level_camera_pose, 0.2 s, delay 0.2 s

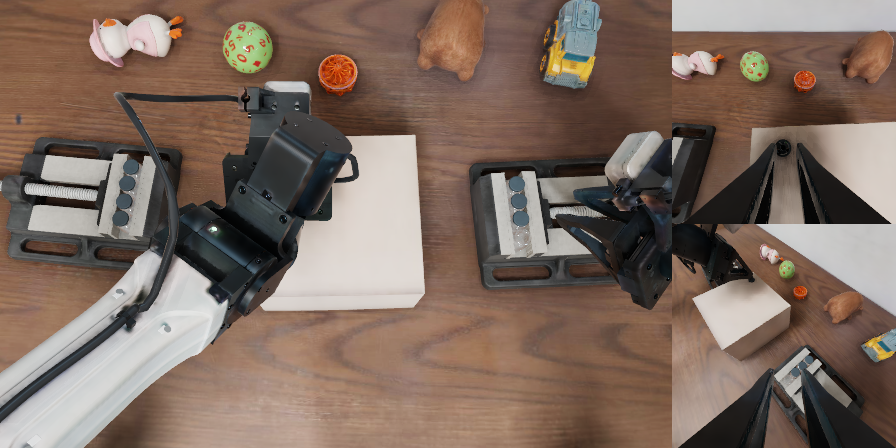R 218 509 156, -60 62 51, 65 0 76, 27. L -54 579 241, 3 71 71, 100 -1 -3, 21. Camera 712, -1 96 27, 100 1 0
R555627289440562551565500576027 L486645310503571571600499497021

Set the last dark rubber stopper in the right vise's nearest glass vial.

R554627289440562551565500576028 L486647311502572570600500497022
